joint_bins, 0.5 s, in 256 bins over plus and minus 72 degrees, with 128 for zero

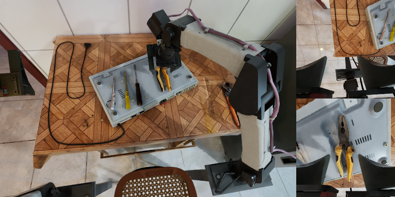R joints 28 132 117 -57 10 26, 440 -90 63, 34 -1 -94, 0 -100 1, 80. L joints 12 77 83 -68 6 10, 278 359 229, 49 -1 -87, 1 -100 1, 86. Camera 46 58 589, 44 -12 -89, -13 -99 7

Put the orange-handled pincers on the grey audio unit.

124 119 138 110 127 124 235 128 128 128 128 128 128 255
